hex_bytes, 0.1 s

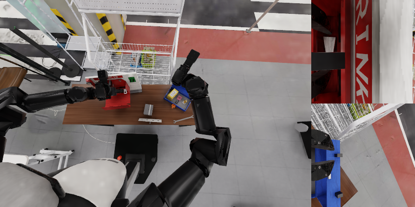R 193 607 359, 31 82 48, 84 1 -55, 23. L -309 727 295, -4 92 40, 99 -1 11, 77. Camera 854, 0 97 26, 100 0 0

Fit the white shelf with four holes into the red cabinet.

800800800800800800C1B8127F875080B7EF802375
